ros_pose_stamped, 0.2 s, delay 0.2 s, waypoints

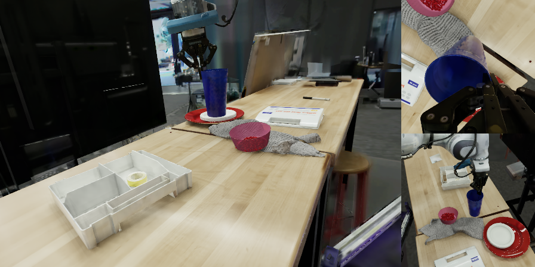R 578 192 211, 5 -18 -98, 57 81 -12, 4. Camera -65 588 268, 82 -47 -32, -52 -85 -8
pose: {position: {x: 0.5784, y: 0.1916, z: 0.2107}, orientation: {x: 0.296, y: 0.951, z: -0.078, w: 0.050}}
gripper: {position: 0.0042}

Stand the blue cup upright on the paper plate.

pose: {position: {x: 0.6921, y: 0.1066, z: 0.2081}, orientation: {x: 0.266, y: 0.960, z: -0.076, w: 0.043}}
gripper: {position: 0.0003}
